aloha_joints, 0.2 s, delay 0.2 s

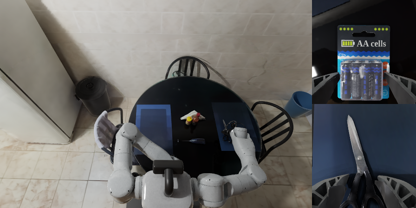R joints -62 -25 48 -67 76 40 -3, 486 -521 15, 49 -8 -87, -15 -99 0, 45. L joints 7 -84 31 -120 -150 -13 70, 188 -54 24, 16 -6 -99, -36 -93 0, 65. Camera -139 45 1331, 56 1 -83, 2 -100 0
[0.121, -1.470, 0.547, -2.088, -2.613, -0.224, 1.221, 0.82, -1.077, -0.443, 0.845, -1.164, 1.334, 0.706, -0.052, 0.57]

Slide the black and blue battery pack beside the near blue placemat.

[0.102, -1.483, 0.561, -2.090, -2.629, -0.238, 1.202, 0.66, -1.077, -0.424, 0.853, -1.192, 1.355, 0.724, -0.069, 0.59]
